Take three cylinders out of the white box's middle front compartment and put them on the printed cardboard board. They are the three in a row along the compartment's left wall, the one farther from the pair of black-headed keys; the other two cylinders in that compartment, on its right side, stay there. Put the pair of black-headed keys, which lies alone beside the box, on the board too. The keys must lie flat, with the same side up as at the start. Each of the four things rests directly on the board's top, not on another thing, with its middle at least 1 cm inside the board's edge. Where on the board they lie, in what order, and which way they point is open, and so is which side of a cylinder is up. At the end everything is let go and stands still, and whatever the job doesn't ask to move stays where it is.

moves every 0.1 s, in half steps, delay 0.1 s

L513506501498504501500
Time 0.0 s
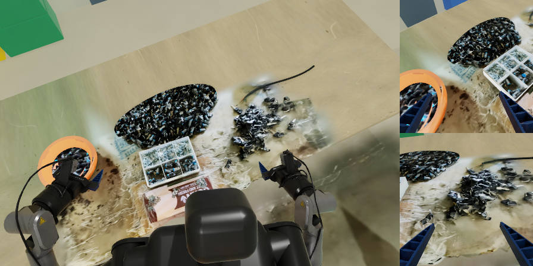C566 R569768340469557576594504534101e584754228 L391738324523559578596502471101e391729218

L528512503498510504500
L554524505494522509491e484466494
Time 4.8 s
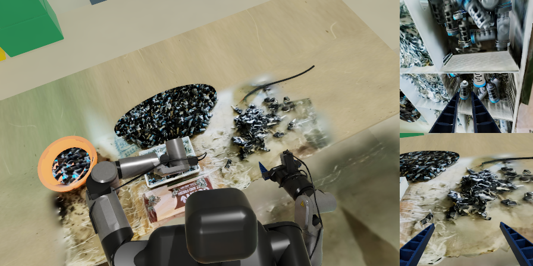C566 R569768340469557576594504534101e584754228 L456797342478596519514523404018e419708303

L498516501e512470511
L496504505501500502483
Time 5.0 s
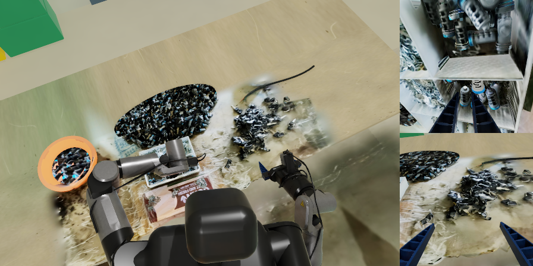C566 R569768340469557576594504534101e584754228 L456799342478596519514522404018e420707303

L498502501498500501483
L502500499500500500490
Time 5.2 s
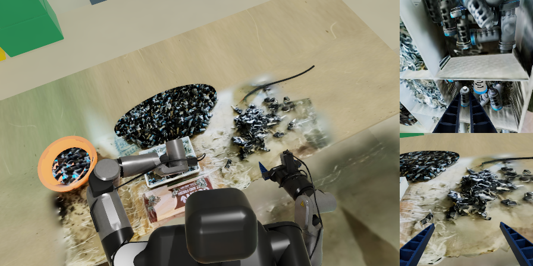C566 R569768340469557576594504534101e584754228 L456799342478596519514522403011e421705304

L502500499500500500490e505486504
L502500499500502500490e505486504
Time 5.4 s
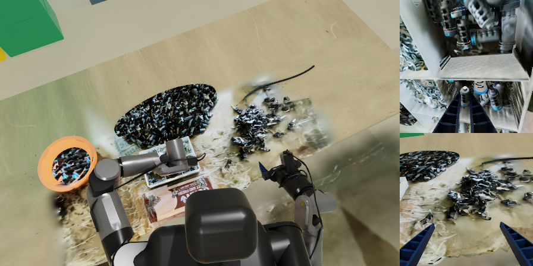C566 R569768340469557576594504534101e584754228 L456799342478596519514522404011e421705304

hold
L504482495
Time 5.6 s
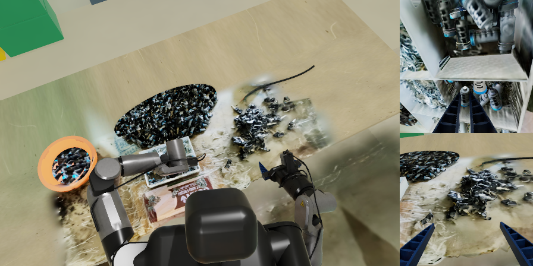C566 R569768340469557576594504534101e584754228 L456799342478596519514522403011e421704304

L507464493
L517444489
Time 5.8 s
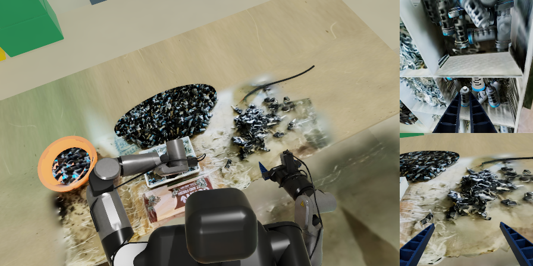C566 R569768340469557576594504534101e584754228 L457796341478596519514522403011e421702304

L522432483e512434507
L529450479e521436510
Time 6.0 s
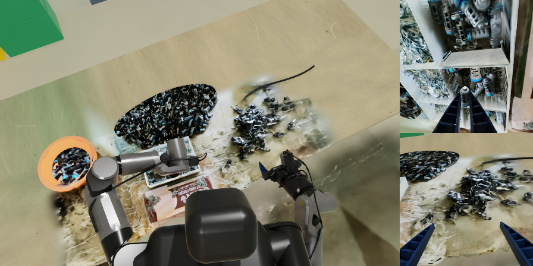C566 R569768340469557576594504534101e584754228 L459790339478596518514521403011e421697305

L526474481
L516494485
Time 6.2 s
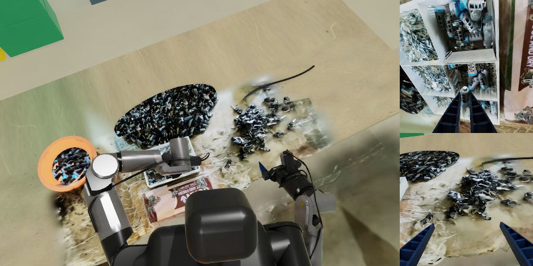C566 R569768340469557576594504534101e584754228 L461787338478596519514522404011e423694305

L504498492
hold
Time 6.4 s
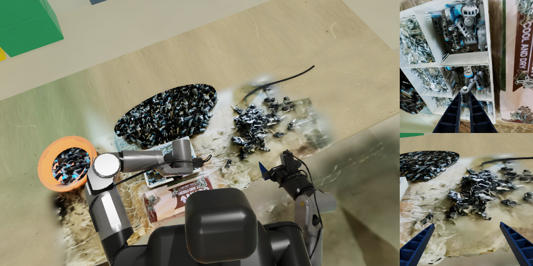C566 R569768340469557576594504534101e584754228 L462786336478596519514522403011e423693305

hold
hold
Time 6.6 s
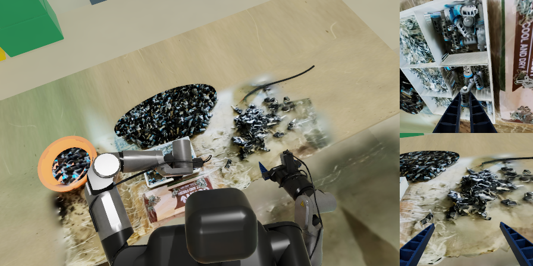C566 R569768340469557576594504534101e584754228 L462786336478596519513522403011e424693305

hold
hold
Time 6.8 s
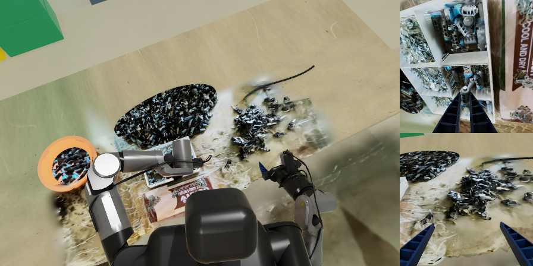C566 R569768340469557576594504534101e584754228 L462786336478596519514522403011e424693305

hold
hold
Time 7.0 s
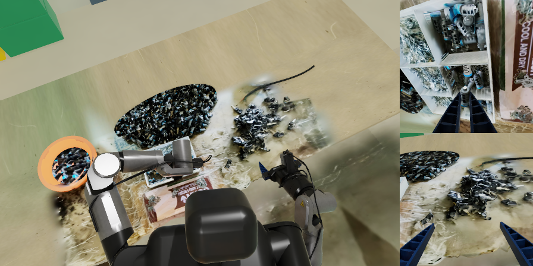C566 R569768340469557576594504534101e584754228 L462786336478596519514522403011e424692305

hold
L511500488
L522502476500504500490
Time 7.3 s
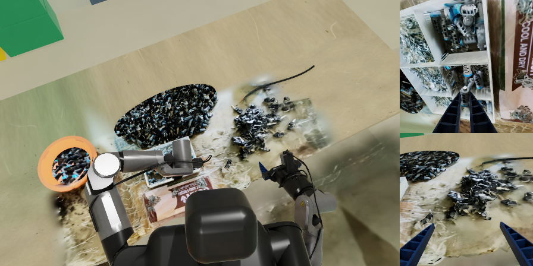C566 R569768340469557576594504534101e584754228 L462786336478596519514522404011e424692306

L545508451498514501490
L560514434500518500490e553484515
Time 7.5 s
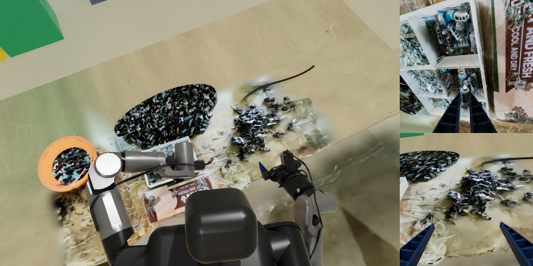C566 R569768340469557576594504534101e584754228 L466787331478596519511522403011e427692306

L561534433500520500490e563490516
L551548443499522503490
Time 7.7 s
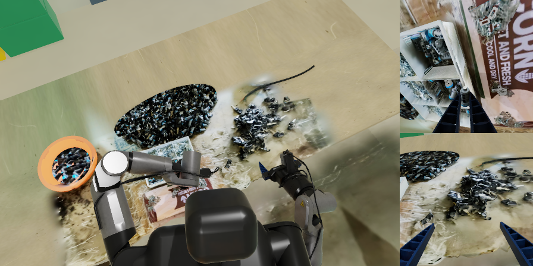C566 R569768340469557576594504534101e584754228 L473790324480596521505522403011e432692308

L531550463499514503490
L514544481500506500490
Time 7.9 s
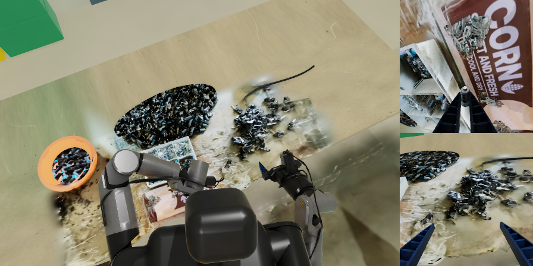C566 R569768340469557576594504534101e584754228 L477795320481596522499522402011e437694309

L502530496
L501520497e511502502
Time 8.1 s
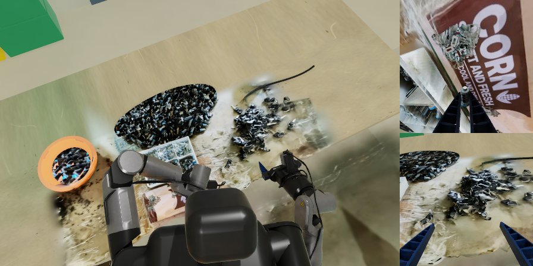C566 R569768340469557576594504534101e584754228 L477798319481596522499522403011e438696309

L503510501500502500514e511494502
L501502502500502500511
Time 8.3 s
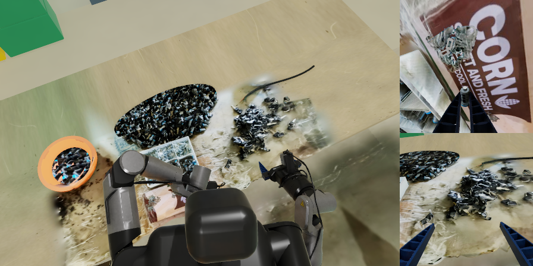C566 R569768340469557576594504534101e584754228 L477799319481596522498522403012e439696309

L501500502500500500509
hold
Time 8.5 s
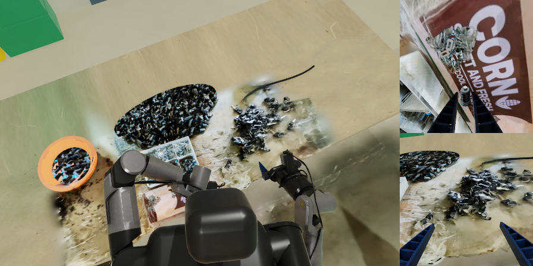C566 R569768340469557576594504534101e584754228 L477799319481596522498522402021e439696309

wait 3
L502486496
L504470495
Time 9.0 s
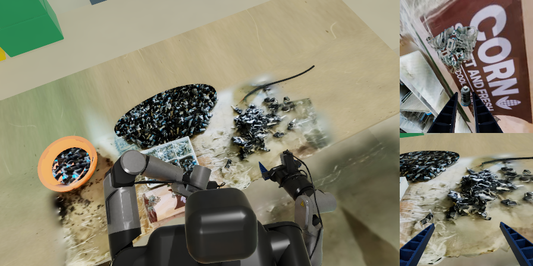C566 R569768340469557576594504534101e584754228 L477798319481596522498522402021e439695309

L487452513489506498500
L465444535479510497500
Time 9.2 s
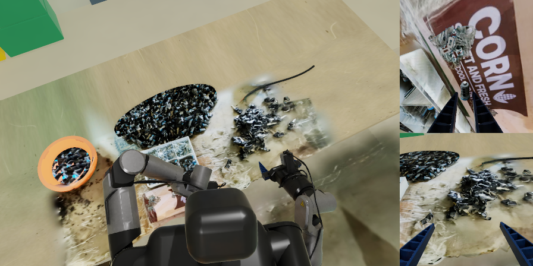C566 R569768340469557576594504534101e584754228 L477794318482597518495518402021e436692309

L444454563473508496500
L433470573466512496500
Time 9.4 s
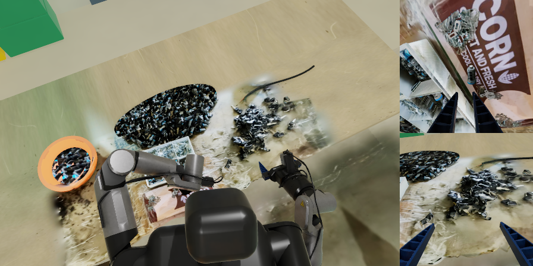C566 R569768340469557576594504534101e584754228 L471789324483598509489507401021e430689307

L433486570471508495500
L440496561476504497500
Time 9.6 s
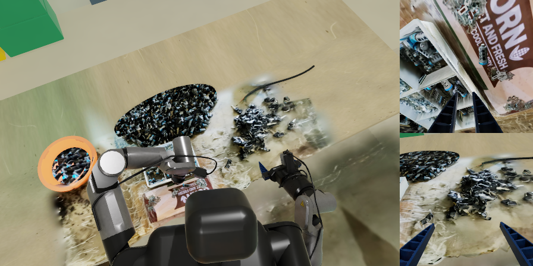C566 R569768340469557576594504534101e584754228 L466787330484599501485498401021e427688306

L457500540484502498500
L473502528492500498500
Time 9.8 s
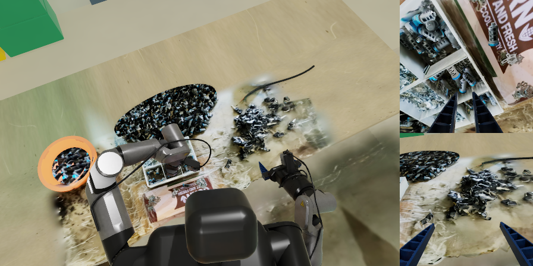C566 R569768340469557576594504534101e584754228 L459787337485599493484490402021e426690306

L490502511
L497502502e506492501
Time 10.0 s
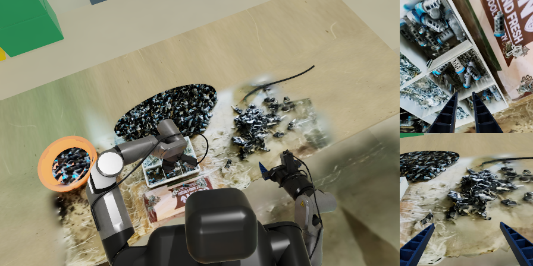C566 R569768340469557576594504534101e584754228 L457787338485599491483489402021e426691306

Le506490501
hold
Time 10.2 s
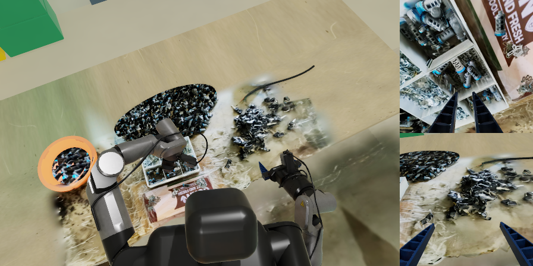C566 R569768340469557576594504534101e584754228 L457787338486599491483489402021e426690306

hold
hold
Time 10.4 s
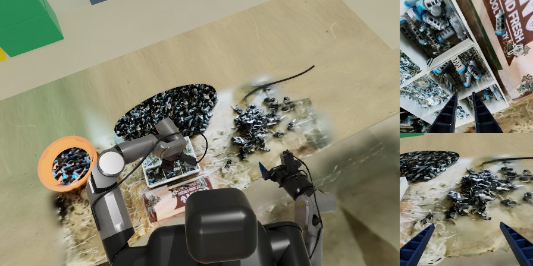C566 R569768340469557576594504534101e584754228 L457787338486599491483488402021e426690306

L501516497
L497532495499500503500
L493540493
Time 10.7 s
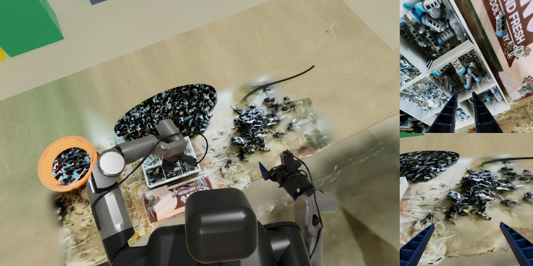C566 R569768340469557576594504534101e584754228 L458790337485598491483488402021e427691306

L492540496
L492536498
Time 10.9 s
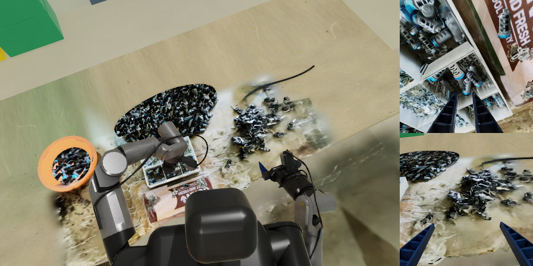C566 R569768340469557576594504534101e584754228 L457794337485598491483488402021e427694307

L492534498
L493524497
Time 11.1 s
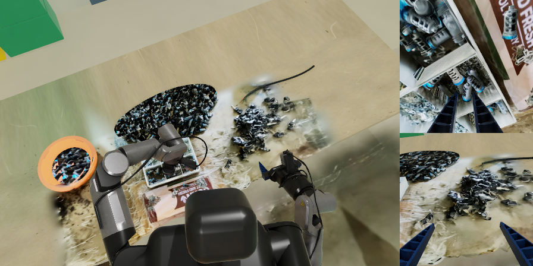C566 R569768340469557576594504534101e584754228 L457797337485598491483488402021e427695307

L495518496
L497508499500500500479
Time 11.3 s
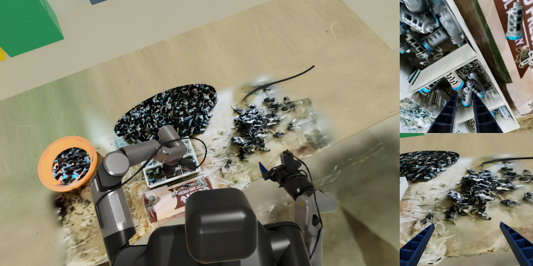C566 R569768340469557576594504534101e584754228 L456799336485598491483488402021e427696307

L498504501498500501479
L497502502500500500490
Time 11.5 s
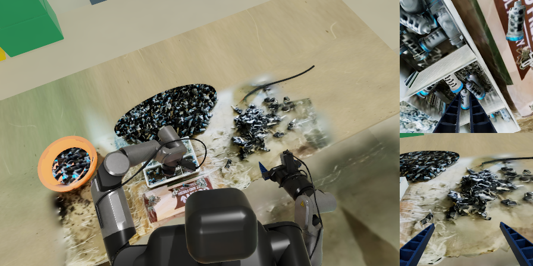C566 R569768340469557576594504534101e584754228 L456799336484598490483488402011e428697307

L497500499500498500490
L497500499500498500490
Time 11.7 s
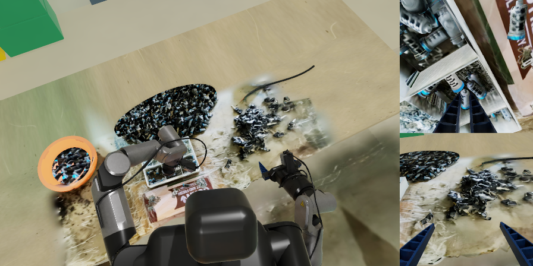C566 R569768340469557576594504534101e584754228 L456799336484598490483488402011e428697307

hold
L501482502
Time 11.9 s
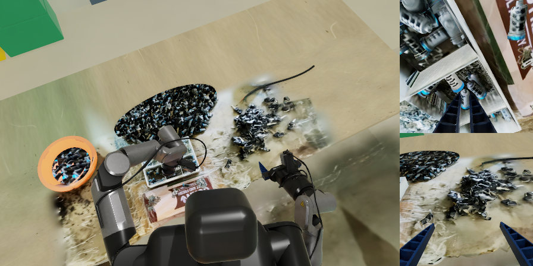C566 R569768340469557576594504534101e584754228 L456799336485598490483488402011e428697307

L505466504
L511442505
